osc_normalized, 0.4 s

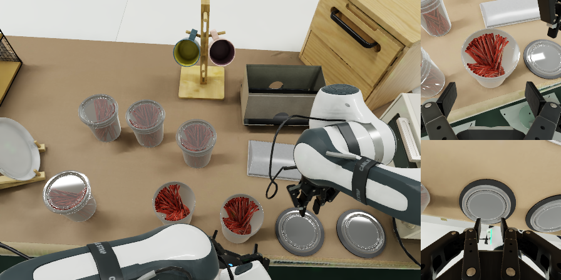R 283 -265 87, -38 -6 -92, 20 -98 -2, 35. L 182 -68 153, 69 -20 -70, -29 -96 -1, 88. Camera 2 6 857, 53 -1 -85, 3 -100 4

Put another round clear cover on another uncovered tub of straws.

[-0.067, -0.103, -0.120, -0.002, -0.005, 0.075, 0.21, 0.005, -0.001, 0.000, 0.001, -0.004, -0.001, -1.00]
